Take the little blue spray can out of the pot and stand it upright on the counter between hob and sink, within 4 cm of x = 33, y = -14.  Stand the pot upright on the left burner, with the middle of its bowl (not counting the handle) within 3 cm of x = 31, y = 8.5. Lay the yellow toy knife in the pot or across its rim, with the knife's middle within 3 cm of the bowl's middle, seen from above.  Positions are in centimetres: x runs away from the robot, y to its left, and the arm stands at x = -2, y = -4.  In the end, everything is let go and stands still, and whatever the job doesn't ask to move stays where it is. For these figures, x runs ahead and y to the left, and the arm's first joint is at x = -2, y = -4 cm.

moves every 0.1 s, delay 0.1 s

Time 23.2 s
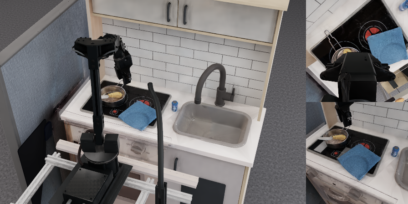C538 R472710545512599510449498586032

hold
hold
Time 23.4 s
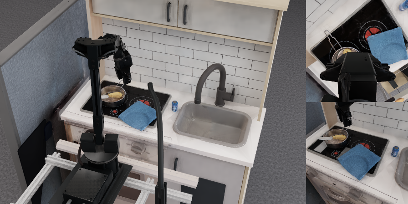C538 R472710545512599510449498586032

hold
hold
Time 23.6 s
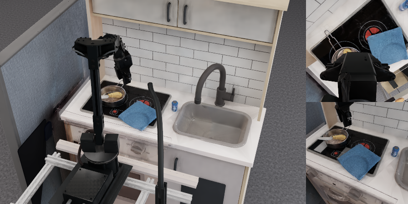C538 R472710545512599509449498586032

hold
hold
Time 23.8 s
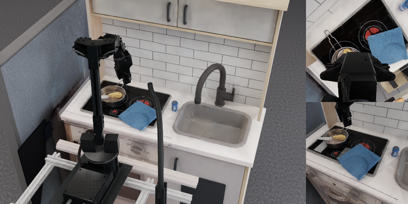C538 R472710545512599509449498586032

hold
hold
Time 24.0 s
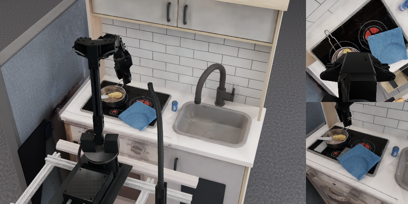C538 R472710545512599509449498586032

done
